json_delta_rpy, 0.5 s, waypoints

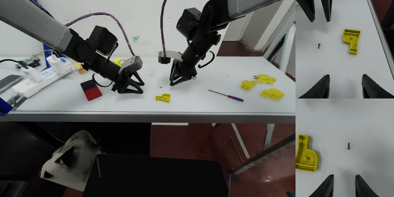R 371 -76 43, 0 43 -90, 100 -8 -4, 25. L 331 47 44, -4 -82 -57, -100 5 1, 38. Camera -6 4 338, 69 3 -72, 3 -100 -2

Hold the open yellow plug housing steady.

{"right": {"position": {"x": 8.5, "y": 15.7, "z": 8.4}, "rotation": {"roll": 3.1, "pitch": -1.5, "yaw": 0.0}}, "left": {"position": {"x": -11.8, "y": 0.7, "z": 5.1}, "rotation": {"roll": -1.0, "pitch": 1.0, "yaw": -2.1}, "grip": 0.44}}
